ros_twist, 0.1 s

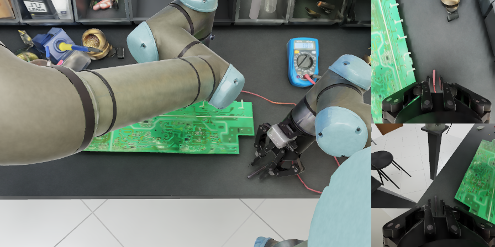R 298 -184 32, -25 41 -88, 85 53 0, 30. L 534 -10 32, 2 7 -100, 96 -29 0, 30. Camera 0 -6 847, 45 0 -89, 0 -100 0

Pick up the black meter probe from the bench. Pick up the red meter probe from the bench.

right_twist: {linear: {x: 0.002, y: 0.001, z: -0.011}, angular: {x: 0.00, y: 0.00, z: 0.00}}
right_gripper: {position: 0.030}
left_twist: {linear: {x: 0.000, y: -0.004, z: -0.007}, angular: {x: -0.04, y: 0.00, z: 0.03}}
left_gripper: {position: 0.030}
